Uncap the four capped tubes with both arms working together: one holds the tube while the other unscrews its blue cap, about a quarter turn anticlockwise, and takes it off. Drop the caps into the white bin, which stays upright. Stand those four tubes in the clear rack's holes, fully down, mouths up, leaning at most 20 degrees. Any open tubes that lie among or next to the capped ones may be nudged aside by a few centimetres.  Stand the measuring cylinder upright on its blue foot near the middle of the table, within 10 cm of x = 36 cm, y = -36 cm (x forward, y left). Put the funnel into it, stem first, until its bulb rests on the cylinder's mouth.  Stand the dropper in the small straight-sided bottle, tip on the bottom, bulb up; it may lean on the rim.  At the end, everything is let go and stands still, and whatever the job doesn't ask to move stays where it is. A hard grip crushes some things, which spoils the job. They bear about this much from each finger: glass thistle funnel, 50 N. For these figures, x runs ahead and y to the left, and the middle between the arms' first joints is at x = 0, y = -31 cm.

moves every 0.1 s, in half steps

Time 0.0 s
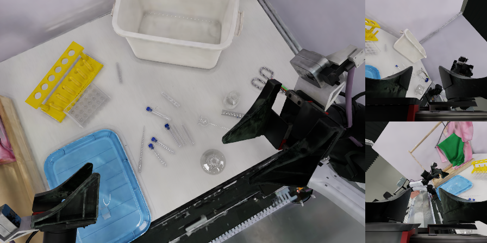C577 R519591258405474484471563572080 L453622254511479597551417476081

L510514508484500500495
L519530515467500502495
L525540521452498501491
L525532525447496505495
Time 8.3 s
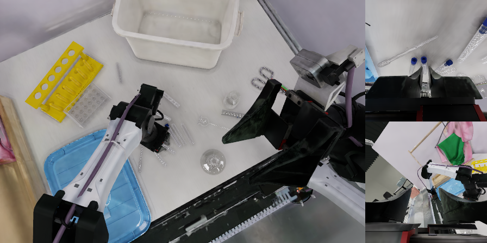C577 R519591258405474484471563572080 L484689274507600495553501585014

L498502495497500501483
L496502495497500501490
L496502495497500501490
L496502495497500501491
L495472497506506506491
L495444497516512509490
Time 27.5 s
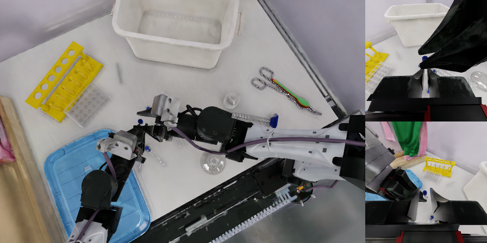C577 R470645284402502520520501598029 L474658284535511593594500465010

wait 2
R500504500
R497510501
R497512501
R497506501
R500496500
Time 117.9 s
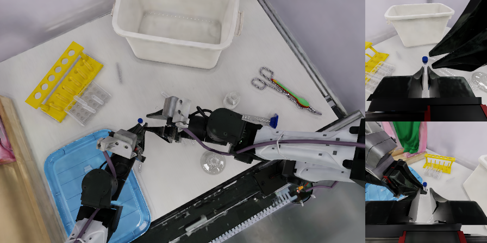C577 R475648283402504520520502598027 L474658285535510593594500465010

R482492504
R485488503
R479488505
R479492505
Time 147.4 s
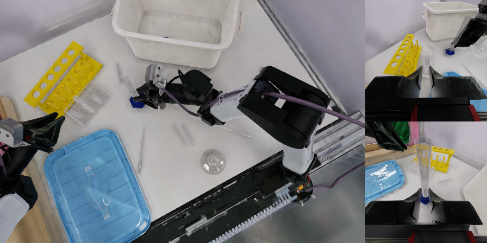C577 R462668308401504511511502599018 L414659290543509590590498457023

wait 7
R500512500
R501520498
R501526498
R501526498
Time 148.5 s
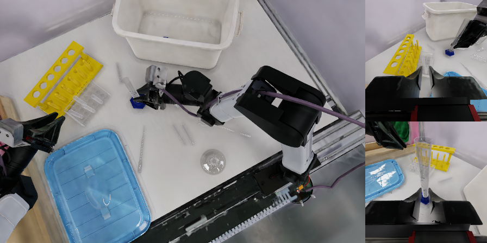C577 R462671308401505511511502599018 L414659290543509590590498457023

R501522498
R501518498
R501512498
R501514498
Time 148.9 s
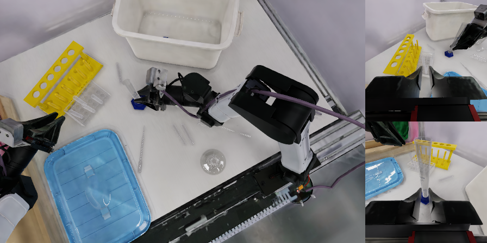C577 R462673308401505511511502599019 L414659290543509590590498457023

R501514498
R501512498
R501510498
R504508497
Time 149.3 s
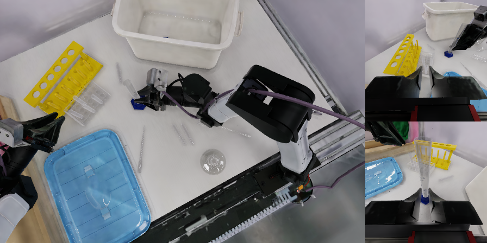C577 R462674308401504511511502599019 L414659290543509590590498457023

R504508497
R504508497
R504508497
R504508497
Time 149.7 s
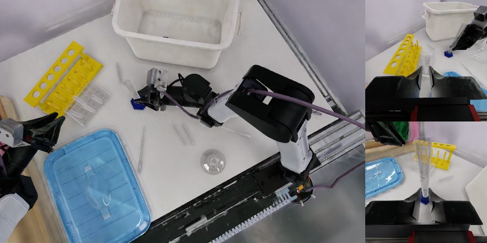C577 R462674308401503511511502599019 L414659290543509590590498457023

R504508497
R504508497
R504508497
R504508497
R504508497
R503508499
R501508498
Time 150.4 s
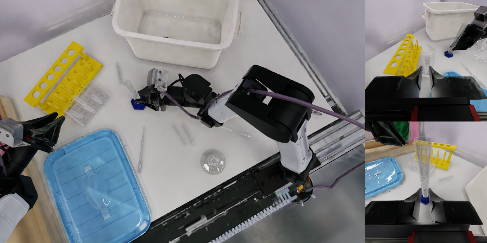C577 R462674308401503511511501599019 L414659290543509590590498457023

R501508498
R501508498499500497526
R501508498499500497526
R501508498499500497524
hold
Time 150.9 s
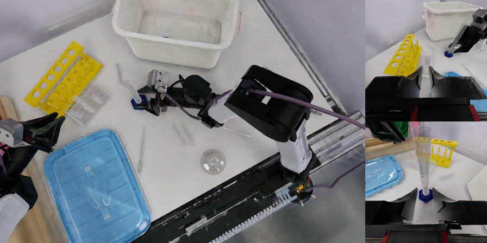C577 R463676308401505511511503599043 L414659290543509590590498457023

R497490501
R497488501
R497488501
R514478499
R531468497
R560448494499502490500
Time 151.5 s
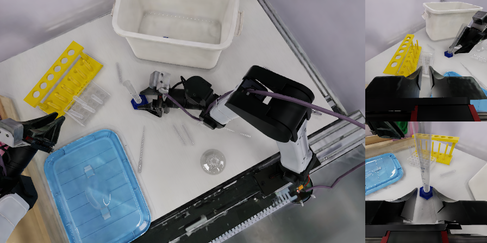C577 R464678307401508511511504599043 L414659290543509590590498457023

R579418498499504481500
R581410494499504470500
R577430488497502460500
R574492474488502443500
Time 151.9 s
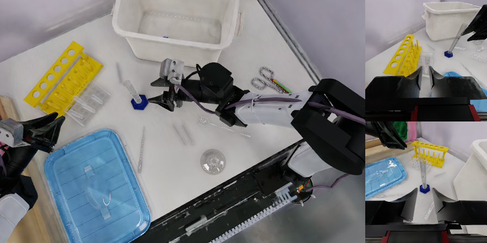C577 R476660307402516515515501599043 L414659290543509590590498457023

R574542470480504432500
R570552472478506428500
R566534475483508431500
R566514475487508436500
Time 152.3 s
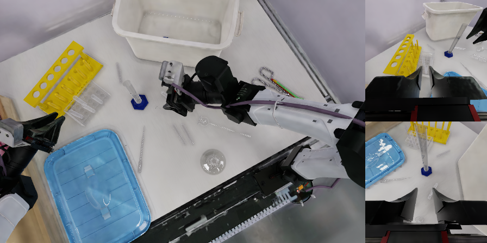C577 R487666304413547515520506598043 L414659290543509590590498457023

R567506473488506439500
R568506469490506440500
R570506468488506439500
R571504466490506440500
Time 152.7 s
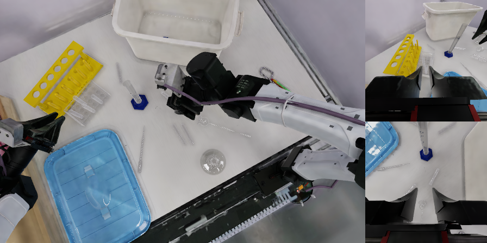C577 R494668301428568514524506597043 L414659290543509590590498457023

R572498469490504440500
R572498469490504440500
R574502470489504437500
R575510468487506436500
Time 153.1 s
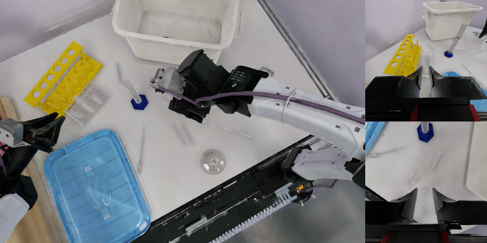C577 R502667298448585512528503596043 L414659290543509590590498457023

R576512466486506438500
R560506474490506451500
R546508479493504464500
R532512483496504475500
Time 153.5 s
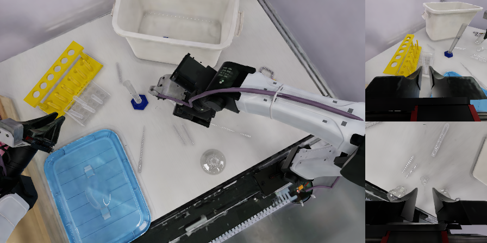C577 R511669294472596507529502596043 L414659290543509590590498457023

R523514488497504480500
R515512490497504485500
R513514489496504486500
R513514489496504486500
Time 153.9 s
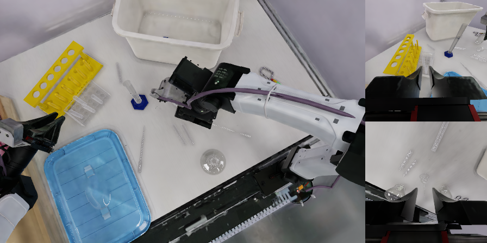C577 R513671293477597506530501596043 L414659290543509590590498457023

R513516489498504487500
R513516489498504487500
R511512488497504489500
R511510488496504491500
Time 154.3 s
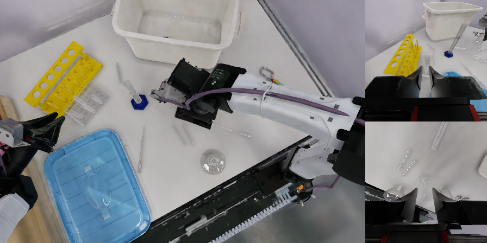C577 R514673293480598506530500595043 L414659290543509590590498457023

R511508488498502492500
R511506488498502492500
R511506488498502492500
R511506488498502492500
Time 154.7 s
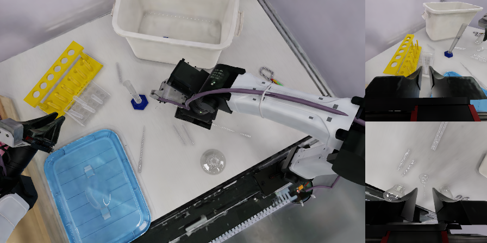C577 R514673293481598507531500595043 L414659290543509590590498457023

R510504490497502494500
R509504491497502494500
R506504497
R504502497
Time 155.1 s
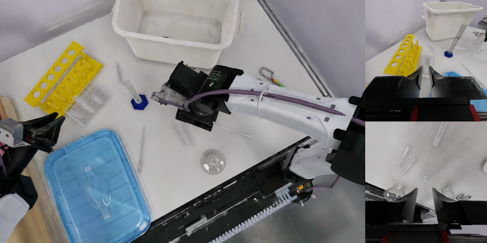C577 R515674292484599505532500595043 L414659290543509590590498457023

hold
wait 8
R499512502
R501528503
R503540504
